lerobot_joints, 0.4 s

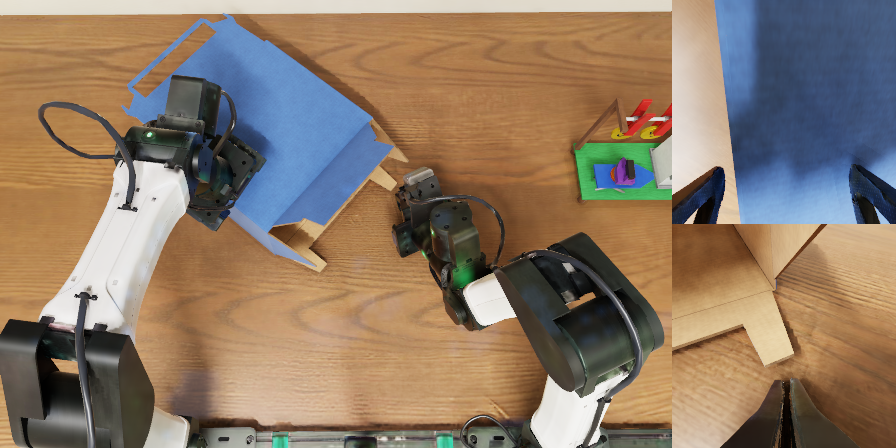R joints 25 114 31 54 -1 0, 390 -74 14, 78 37 -50, 42 -91 0, 5. L joints -9 97 77 -53 9 -61, 365 177 126, 25 -17 -95, 75 -58 31, 73. Camera 53 36 883, 32 0 -95, 0 -100 0
{"right_j1.pos": 25.0, "right_j2.pos": 113.7, "right_j3.pos": 31.0, "right_j4.pos": 53.7, "right_j5.pos": -0.7, "right_j6.pos": -0.5, "right_grip.pos": 5, "left_j1.pos": -8.6, "left_j2.pos": 96.9, "left_j3.pos": 76.7, "left_j4.pos": -52.9, "left_j5.pos": 8.7, "left_j6.pos": -60.9, "left_grip.pos": 78}

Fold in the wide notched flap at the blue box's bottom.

{"right_j1.pos": 26.9, "right_j2.pos": 114.6, "right_j3.pos": 35.2, "right_j4.pos": 50.8, "right_j5.pos": 1.4, "right_j6.pos": 0.8, "right_grip.pos": 5, "left_j1.pos": -8.2, "left_j2.pos": 97.3, "left_j3.pos": 74.9, "left_j4.pos": -53.7, "left_j5.pos": 8.4, "left_j6.pos": -59.9, "left_grip.pos": 77}
